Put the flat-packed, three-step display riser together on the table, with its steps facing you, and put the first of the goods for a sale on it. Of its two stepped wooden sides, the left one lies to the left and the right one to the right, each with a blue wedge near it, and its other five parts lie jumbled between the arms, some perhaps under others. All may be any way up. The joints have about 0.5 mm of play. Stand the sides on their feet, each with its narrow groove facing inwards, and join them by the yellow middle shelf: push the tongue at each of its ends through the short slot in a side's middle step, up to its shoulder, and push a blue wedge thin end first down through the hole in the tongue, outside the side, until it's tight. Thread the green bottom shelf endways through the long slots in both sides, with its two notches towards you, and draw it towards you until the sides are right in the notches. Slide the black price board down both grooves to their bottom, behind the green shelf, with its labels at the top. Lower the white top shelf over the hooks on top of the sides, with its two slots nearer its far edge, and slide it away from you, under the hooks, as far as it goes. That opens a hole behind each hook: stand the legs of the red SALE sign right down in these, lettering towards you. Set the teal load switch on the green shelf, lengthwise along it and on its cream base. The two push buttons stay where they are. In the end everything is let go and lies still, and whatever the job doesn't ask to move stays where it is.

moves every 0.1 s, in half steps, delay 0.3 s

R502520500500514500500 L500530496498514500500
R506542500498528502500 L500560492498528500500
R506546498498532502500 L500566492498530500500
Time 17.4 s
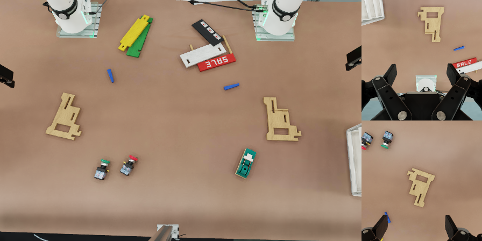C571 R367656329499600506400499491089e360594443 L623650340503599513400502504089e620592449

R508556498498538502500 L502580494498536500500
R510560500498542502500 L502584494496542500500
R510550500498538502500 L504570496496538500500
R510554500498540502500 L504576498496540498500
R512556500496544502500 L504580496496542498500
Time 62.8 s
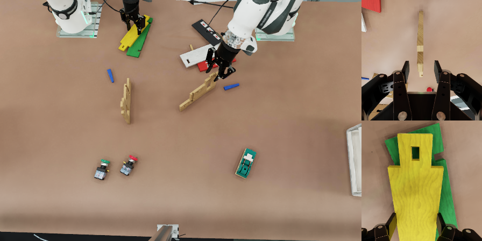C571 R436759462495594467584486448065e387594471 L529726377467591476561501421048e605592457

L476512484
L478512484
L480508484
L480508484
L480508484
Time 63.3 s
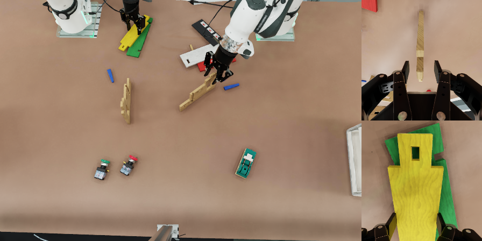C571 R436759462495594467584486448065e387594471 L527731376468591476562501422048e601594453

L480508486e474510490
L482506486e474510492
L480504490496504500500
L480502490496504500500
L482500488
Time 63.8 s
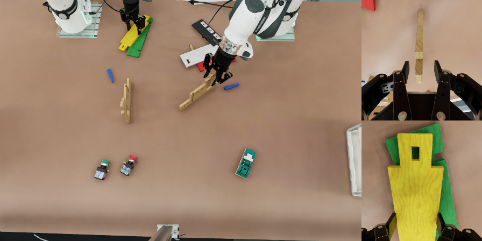C571 R436759462495594467584486448065e387594471 L527733375467591476563502422048e599594451

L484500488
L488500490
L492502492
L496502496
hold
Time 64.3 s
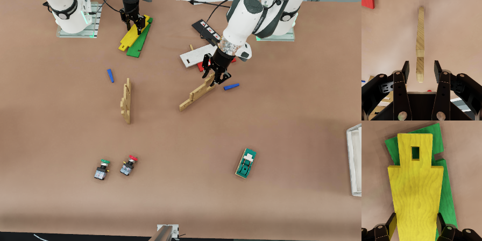C571 R436759462495594467584486448065e387594471 L525733375467591475562501421048e598595451

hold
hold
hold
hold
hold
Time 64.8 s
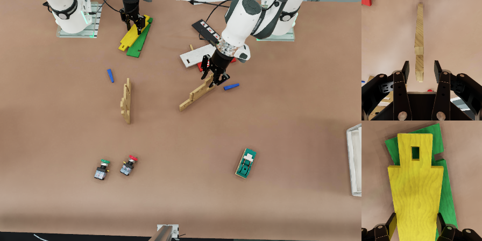C571 R436759462495594467584487448065e387594471 L524733374467591475561500421048e596596450

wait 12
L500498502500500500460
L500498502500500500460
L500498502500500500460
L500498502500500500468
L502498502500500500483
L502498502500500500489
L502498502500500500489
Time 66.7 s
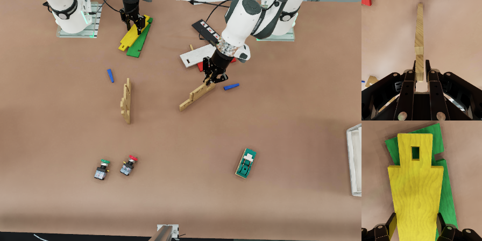C571 R436759462495594467584487448065e387594471 L524733374467591475561500421014e596596450

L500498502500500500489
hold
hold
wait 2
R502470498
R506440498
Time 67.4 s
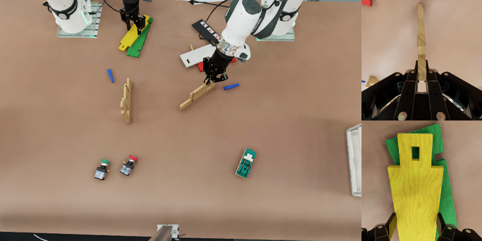C571 R436759462495594467584487448065e387594471 L524733374467591475561500421011e596595451

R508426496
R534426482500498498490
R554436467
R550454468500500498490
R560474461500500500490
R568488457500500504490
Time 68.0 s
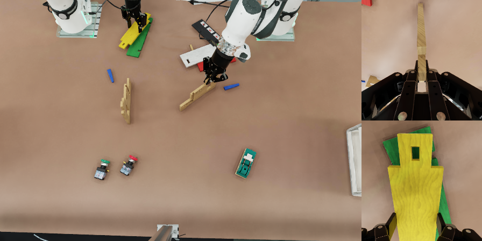C571 R438753461492594468585489448065e383592471 L524733374467591475561500421011e597595451

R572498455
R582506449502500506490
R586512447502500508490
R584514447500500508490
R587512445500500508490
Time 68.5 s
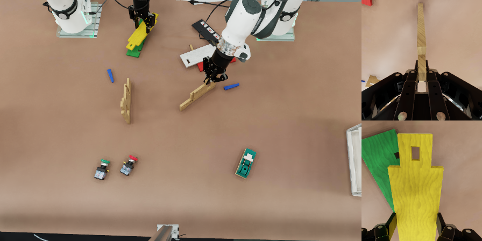C571 R450748455491595469585491448065e384593470 L524733374467591475561500421011e597595451

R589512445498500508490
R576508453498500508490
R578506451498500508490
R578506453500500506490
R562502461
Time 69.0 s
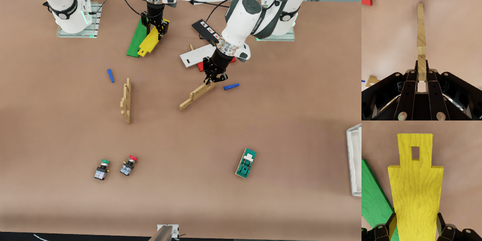C571 R464750447486595471585496448065e396598469 L524733374467591475561500421011e597595451

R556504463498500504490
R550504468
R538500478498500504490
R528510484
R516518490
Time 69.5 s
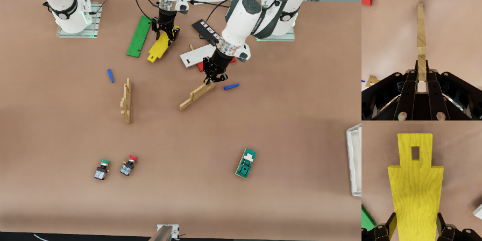C571 R475752440483594471585500448065e405603468 L524733374467591475561500421011e597595451

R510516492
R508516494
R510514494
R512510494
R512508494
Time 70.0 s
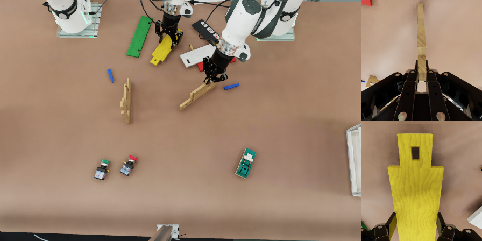C571 R478756439480594471586502448065e409607467 L524733374467591475561500421011e597595451

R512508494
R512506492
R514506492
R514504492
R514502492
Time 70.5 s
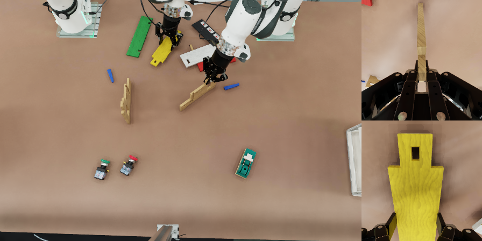C571 R478759439480594471586503449065e411608467 L524733374467591475561500421011e597595451

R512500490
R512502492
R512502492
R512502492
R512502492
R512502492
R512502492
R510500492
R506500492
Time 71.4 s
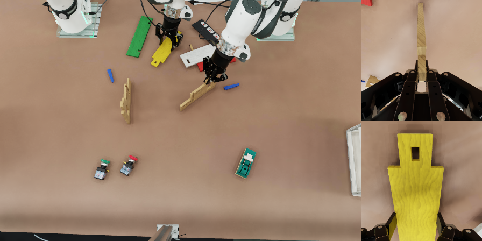C571 R478760439480594472586503449065e412609467 L524733374467591475561500421011e597595451

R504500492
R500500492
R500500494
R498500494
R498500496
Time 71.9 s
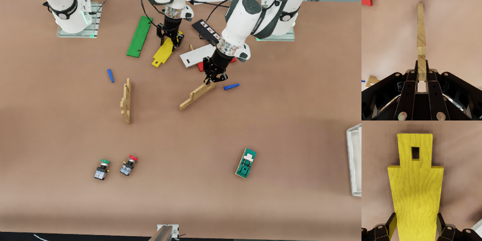C571 R479760439481594472585501447065e412609467 L524733374467591475561500421011e597595451

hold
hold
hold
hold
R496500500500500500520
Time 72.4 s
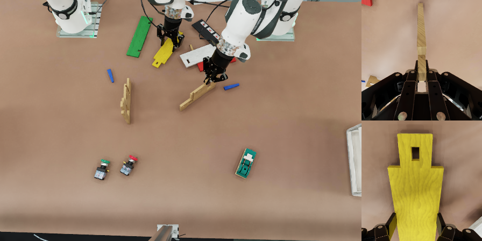C571 R480760438482594471585500448065e412610467 L524733374467591475561500421011e597595451

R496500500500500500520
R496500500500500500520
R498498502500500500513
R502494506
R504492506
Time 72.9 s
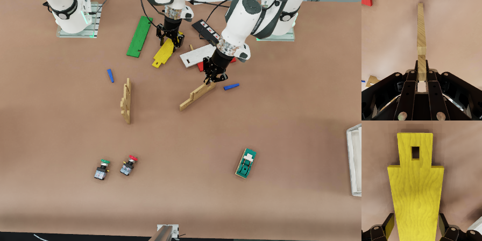C571 R480760438482594470586500448073e413610467 L524733374467591475561500421011e597595451

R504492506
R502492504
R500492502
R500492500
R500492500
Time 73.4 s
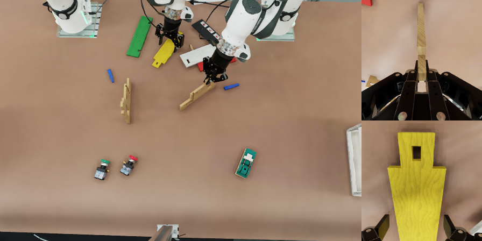C571 R479761438481594470586500448085e413610467 L524733374467591475561500421011e597595451

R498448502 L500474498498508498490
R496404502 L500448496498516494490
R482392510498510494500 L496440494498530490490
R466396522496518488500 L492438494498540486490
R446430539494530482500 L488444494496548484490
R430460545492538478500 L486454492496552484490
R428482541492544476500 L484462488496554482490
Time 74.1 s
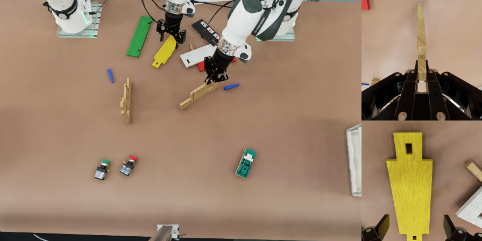C571 R482751437484594469584496446085e408606468 L525729373469592477554497416011e599594452

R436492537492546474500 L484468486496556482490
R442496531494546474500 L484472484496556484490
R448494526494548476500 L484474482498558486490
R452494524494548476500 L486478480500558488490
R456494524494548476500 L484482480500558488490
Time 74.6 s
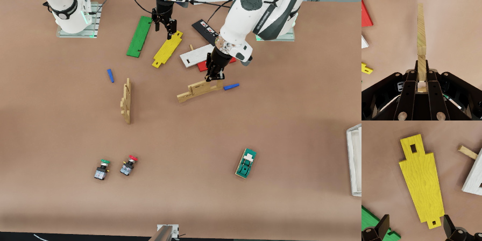C571 R474743444490594466566481427085e396598470 L524722372474595485524491403011e603593454

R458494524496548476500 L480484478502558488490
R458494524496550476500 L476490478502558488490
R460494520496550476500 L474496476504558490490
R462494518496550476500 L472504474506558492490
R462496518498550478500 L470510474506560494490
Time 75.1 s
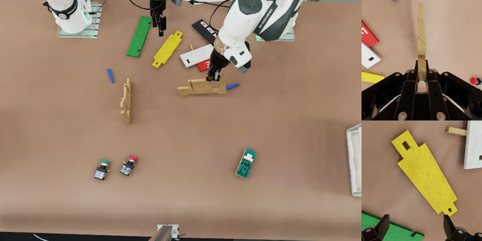C571 R468743448493593464539469413085e391596471 L525718370478597493492491401011e604593454

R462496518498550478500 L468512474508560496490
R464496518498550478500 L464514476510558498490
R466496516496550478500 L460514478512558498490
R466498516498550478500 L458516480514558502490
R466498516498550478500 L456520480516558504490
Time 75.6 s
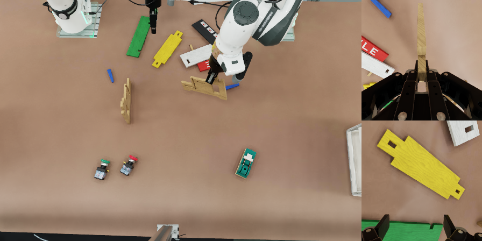C571 R463743452494593462500462407085e388594472 L525716367485599503454496411011e601595450

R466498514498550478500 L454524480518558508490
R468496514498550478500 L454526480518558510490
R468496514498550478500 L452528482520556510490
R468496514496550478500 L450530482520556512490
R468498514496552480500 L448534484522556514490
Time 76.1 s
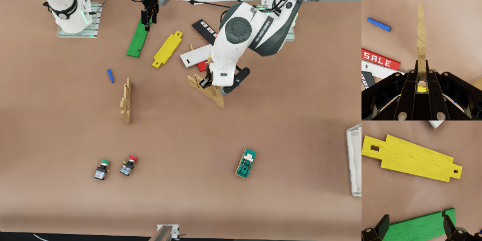C571 R459743455495592461465462414085e386593473 L525717364492599514426504433011e596598443

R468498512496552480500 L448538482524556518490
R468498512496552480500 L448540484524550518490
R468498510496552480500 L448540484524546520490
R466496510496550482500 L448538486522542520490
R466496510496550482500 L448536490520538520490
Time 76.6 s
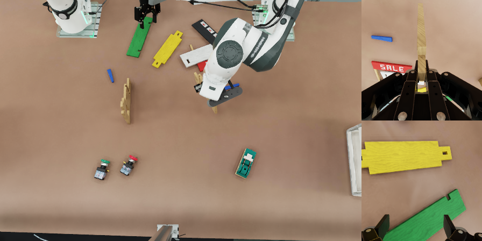C571 R456744458495592461434468433085e384593473 L524720361498596527408508462011e591605433

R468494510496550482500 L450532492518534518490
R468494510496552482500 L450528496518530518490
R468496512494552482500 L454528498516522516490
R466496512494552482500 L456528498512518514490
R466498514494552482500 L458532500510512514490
